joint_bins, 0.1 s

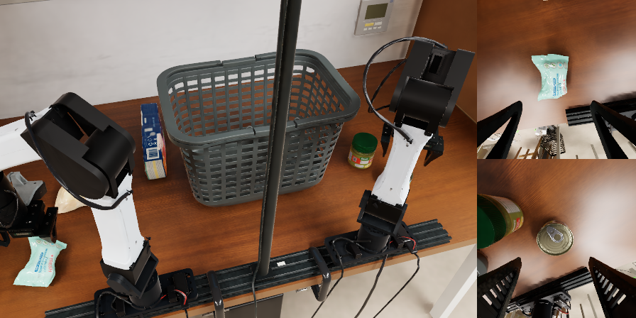R joints -45 89 58 -61 0 -10, 179 -427 97, -1 1 -100, -57 -82 0, 97. L joints 58 87 60 -63 3 70, 141 461 113, 7 -2 -100, -19 -98 1, 92. Camera -440 169 791, 71 -18 -68, -25 -97 0

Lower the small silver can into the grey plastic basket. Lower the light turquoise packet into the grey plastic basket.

129 134 123 140 128 128 254 128 132 122 138 128 129 242
